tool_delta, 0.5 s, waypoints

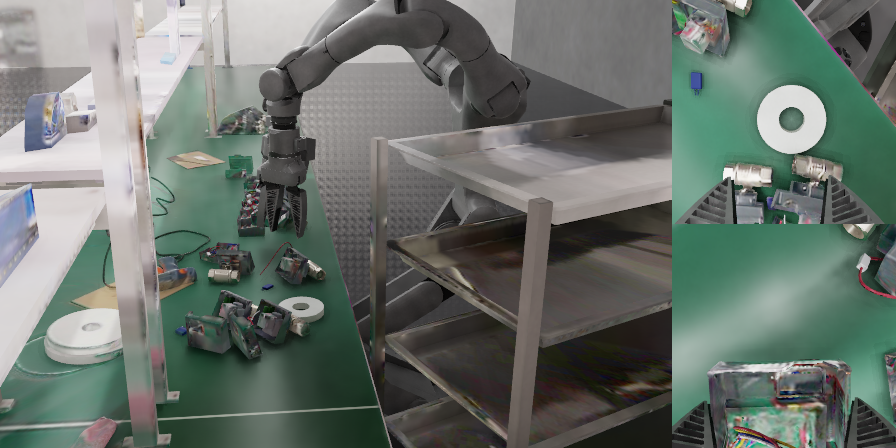R -190 699 1972, -13 99 4, -35 -1 -94, 101. L -114 591 1588, 0 100 0, 83 0 -56, 66. Camera 815, 0 34 94, 100 0 0

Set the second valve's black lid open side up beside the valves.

R527515567497501468493 L500500500500500500501
